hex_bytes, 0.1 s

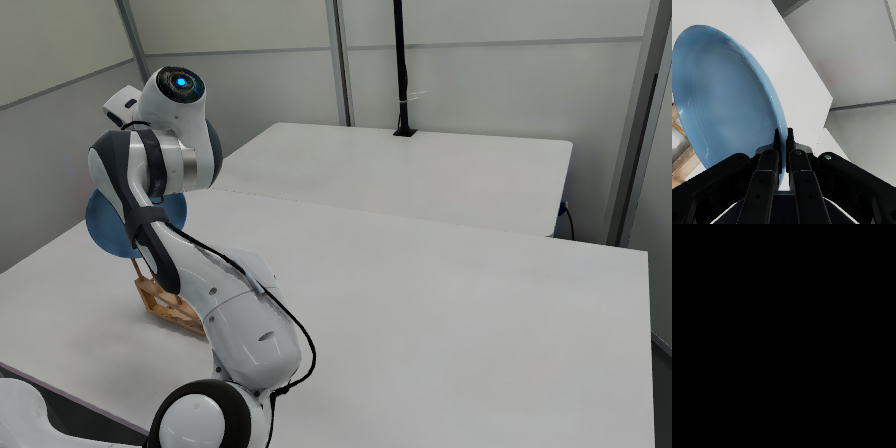R -454 383 879, -59 60 54, -10 -72 69, 7. Camera 736, -7 54 84, 99 13 0

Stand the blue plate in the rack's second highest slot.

7D17FA7F681986F7E9FFE
